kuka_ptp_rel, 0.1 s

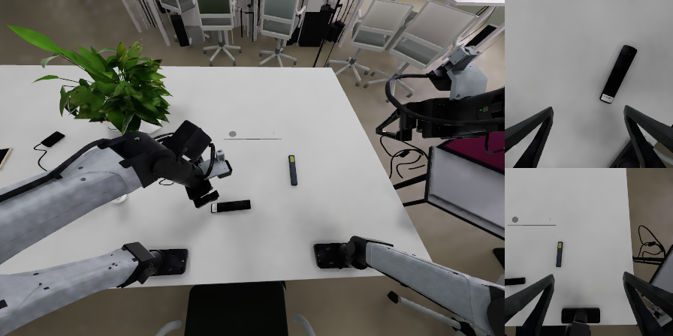R joints -12 76 98 -83 -7 -12, 275 -349 317, 49 1 -87, 3 -100 0, 98. L joints -35 82 60 -57 5 28, 221 137 117, 11 -19 -98, -90 -44 -1, 98. Camera 61 8 564, 44 -3 -90, -3 -100 2

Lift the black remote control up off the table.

L: PTP_REL {A1 -3.18, A2 0.31, A3 -2.40, A4 1.75, A5 0.04, A6 1.33}
